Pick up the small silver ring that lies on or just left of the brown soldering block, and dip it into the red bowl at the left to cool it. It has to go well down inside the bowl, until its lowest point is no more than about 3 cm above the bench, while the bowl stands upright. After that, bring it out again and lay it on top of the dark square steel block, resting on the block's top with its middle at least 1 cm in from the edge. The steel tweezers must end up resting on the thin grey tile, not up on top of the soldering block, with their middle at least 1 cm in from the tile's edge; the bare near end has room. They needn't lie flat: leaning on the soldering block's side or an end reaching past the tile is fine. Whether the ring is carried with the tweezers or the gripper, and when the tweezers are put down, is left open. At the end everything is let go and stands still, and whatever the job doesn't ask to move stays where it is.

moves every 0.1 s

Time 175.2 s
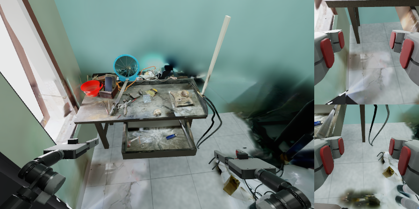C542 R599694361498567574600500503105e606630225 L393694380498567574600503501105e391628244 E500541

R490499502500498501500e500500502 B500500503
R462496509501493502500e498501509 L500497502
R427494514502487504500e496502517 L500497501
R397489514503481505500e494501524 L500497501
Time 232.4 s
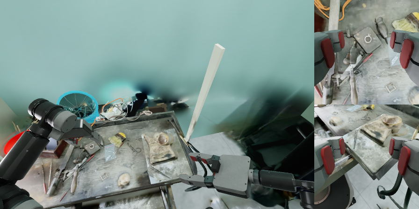C541 R538672333430558541552502585105e656594254 L407674371494593536599503511106e403607281 E500541

L501489496
L501490496
L500494498
hold
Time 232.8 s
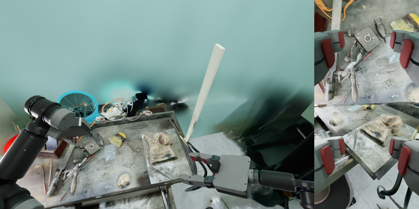C541 R538672333430558541552502585106e656594254 L407670369494593537599502511106e404606281 E500541

hold
hold
hold
hold
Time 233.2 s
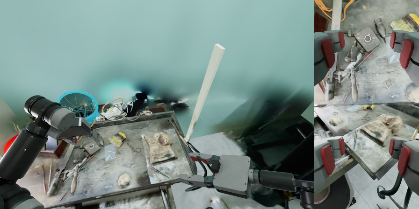C541 R538672333430558541552502585106e656594254 L407670370494593537599502511106e404606281 E500541

hold
hold
hold
hold
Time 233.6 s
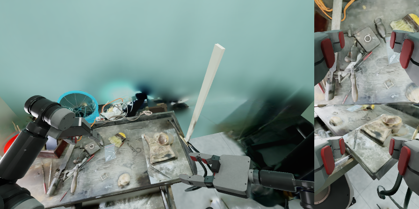C541 R538672333430558541552502585106e656594254 L407670370494593537599503511106e404606281 E500541

hold
hold
hold
hold
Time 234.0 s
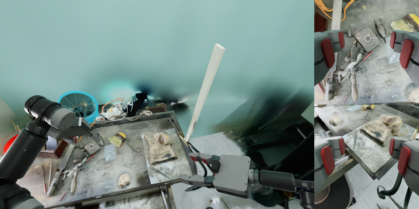C541 R538672333430558541552502585106e656594254 L407670370494593537599503511106e404606281 E500541

done
